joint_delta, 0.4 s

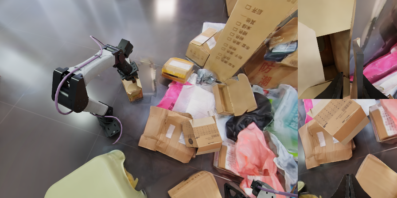R joints 4 70 80 -74 -28 -8, 251 -213 292, 36 49 -79, 39 -85 -35, 0. L joints 31 76 56 -55 18 -50, 255 404 142, 37 -15 -92, 91 -16 39, 16. Camera 76 -18 810, 23 36 -90, 84 -54 0

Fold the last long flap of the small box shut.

L511490540410421536520
